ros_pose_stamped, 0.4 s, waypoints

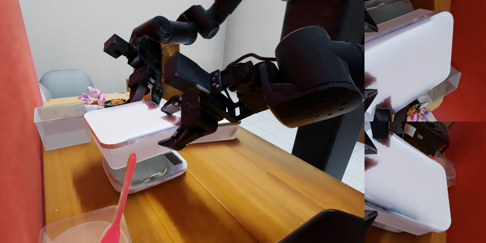R 494 -66 127, 33 76 -56, 51 -64 -58, 76. L 482 46 121, 46 -69 -56, -38 -72 58, 77. Camera 659 462 341, -42 -81 -41, -89 46 2
right_pose: {position: {x: 0.4937, y: -0.0662, z: 0.1268}, orientation: {x: -0.865, y: -0.174, z: -0.267, w: 0.387}}
right_gripper: {position: 0.0764}
left_pose: {position: {x: 0.4823, y: 0.0457, z: 0.1214}, orientation: {x: 0.879, y: -0.093, z: 0.297, w: 0.361}}
left_gripper: {position: 0.0768}

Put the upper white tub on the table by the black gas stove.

right_pose: {position: {x: 0.4221, y: -0.0311, z: 0.1452}, orientation: {x: -0.857, y: -0.183, z: -0.263, w: 0.404}}
right_gripper: {position: 0.0740}
left_pose: {position: {x: 0.4094, y: 0.0588, z: 0.1413}, orientation: {x: 0.872, y: -0.089, z: 0.304, w: 0.374}}
left_gripper: {position: 0.0734}
